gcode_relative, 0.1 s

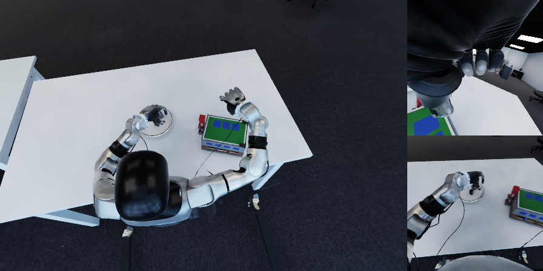R 342 -290 207, 32 -7 -95, -87 -41 -26, 55, tips -17 -62 136, -17 -132 132, 0 -81 80, 14 -82 76, 29 -85 72. L 382 -15 119, 2 -54 -84, 96 -24 17, 30, tips -7 71 134, -10 114 132, 0 80 80, 14 84 74, 31 84 74. Camera -142 -125 831, 50 -6 -87, -14 -99 0

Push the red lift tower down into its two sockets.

T1 G91 G1 X0.1 Y-0.5 Z1.2 A-0.3 B-0.3 C0.4 S59.6
T2 G91 G1 X0.0 Y0.0 Z0.0 A0.0 B0.0 C0.0 S32.4
